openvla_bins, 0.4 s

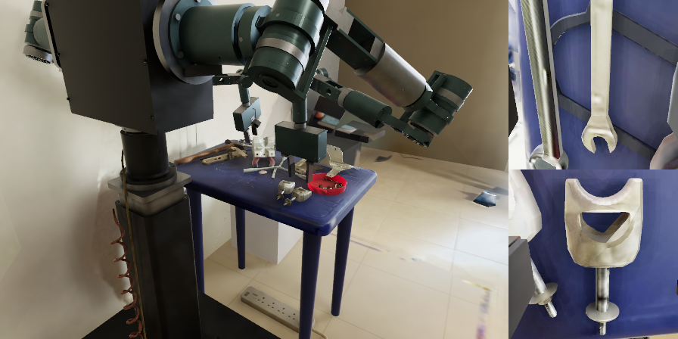R 141 17 996, 8 88 46, 73 26 -63, 56. L -13 -149 1460, 13 79 60, -48 58 -66, 56. Camera 488, 0 -92 -39

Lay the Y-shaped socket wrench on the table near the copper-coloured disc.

128 128 128 128 128 128 178 128 112 121 129 128 129 255
